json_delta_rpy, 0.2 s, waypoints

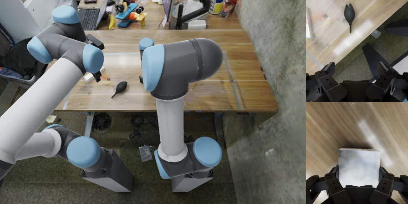R 505 1 27, 0 0 -100, -79 61 0, 67. L 325 247 295, -3 1 -100, -67 -74 1, 85. Camera -198 -48 918, 52 2 -86, 0 -100 -2

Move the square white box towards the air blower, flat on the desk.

{"right": {"position": {"x": -1.1, "y": -0.3, "z": -4.1}, "rotation": {"roll": 0.0, "pitch": 0.1, "yaw": 0.0}, "grip": 0.66}, "left": {"position": {"x": 0.0, "y": 0.0, "z": -0.1}}}
